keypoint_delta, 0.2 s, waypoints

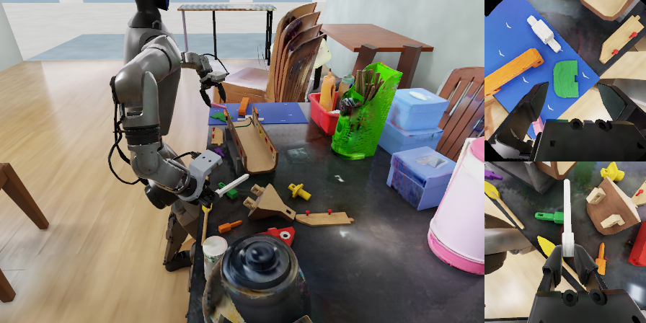R -69 469 576, 47 71 53, 73 2 -68, 16. L -100 449 1147, 38 86 -34, -66 -1 -75, 76. Camera 519, 0 54 84, 100 0 0

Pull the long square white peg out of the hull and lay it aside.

R511506491511502487488501509 L491512511501501502496502506
